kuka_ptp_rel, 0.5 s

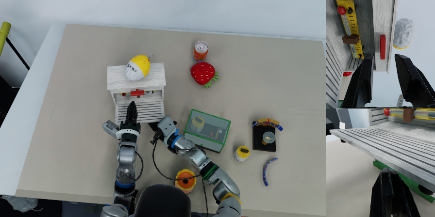R joints -54 -18 49 15 45 11 7, 370 85 100, 58 79 -17, 80 -59 -1, 0. L joints -26 8 7 -36 -85 -3 56, 372 134 221, 100 -2 -2, 2 0 100, 27. Camera -34 12 1058, 44 3 -90, 7 -100 1

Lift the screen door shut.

R: PTP_REL {A1 -0.12, A2 -0.05, A3 0.05, A4 0.21, A5 0.09, A6 -0.15, A7 0.14}
L: PTP_REL {A1 0.05, A2 0.11, A3 -0.08, A4 -0.10, A5 0.14, A6 0.00, A7 0.06}
L: GRIP(28.1)
